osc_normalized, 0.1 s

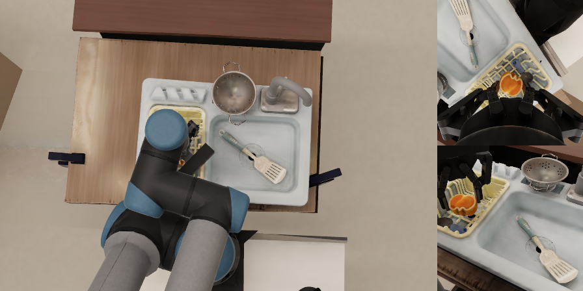R 217 83 93, -1 0 -100, -76 65 1, 54. Camera 17 -17 1539, 15 0 -99, 6 -100 1

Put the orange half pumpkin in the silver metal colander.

[0.000, 0.001, 0.033, 0.000, 0.000, 0.000, 0.67]
